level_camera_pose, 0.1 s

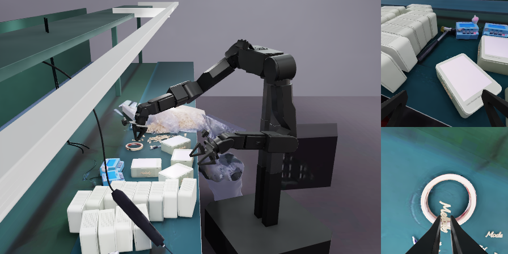R -301 785 1958, -24 97 -8, -38 -1 93, 13. L 24 720 1549, -85 40 -34, -36 3 93, 99. Camera 840, 0 34 94, 100 0 0
R425696739476597492462499593013 L506680637415540466464503593099

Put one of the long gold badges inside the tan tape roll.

R424697738476597491464500593000
